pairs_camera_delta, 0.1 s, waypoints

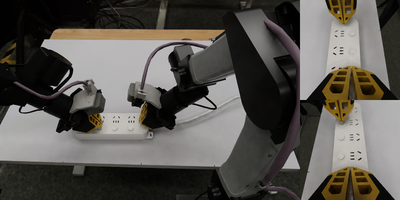R -18 54 635, -69 47 55, 0 -76 65, 0. L -136 61 622, 70 45 55, -2 78 -62, 0. Camera 588, -3 -63 -78

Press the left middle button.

R: position x=+17 y=+21 z=+14 rotation rx=-3.0 ry=+5.2 rz=-3.2 | L: position x=-12 y=+21 z=+16 rotation rx=-3.5 ry=-4.8 rz=+2.2
